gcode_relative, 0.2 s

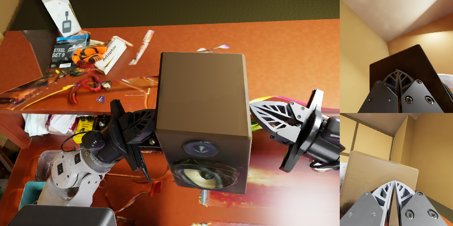R 301 -233 468, 34 90 27, 90 -40 18, 0. L 294 -63 466, 23 -78 58, -89 -41 -20, 0. Camera 8 -204 964, 49 20 -85, 10 -98 -17

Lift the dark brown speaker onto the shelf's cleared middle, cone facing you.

T1 G91 G1 X0.6 Y0.1 Z0.5 A-0.4 B-0.2 C0.2 S0.0
T2 G91 G1 X-0.1 Y0.2 Z-0.2 A-0.1 B0.1 C0.2 S0.0
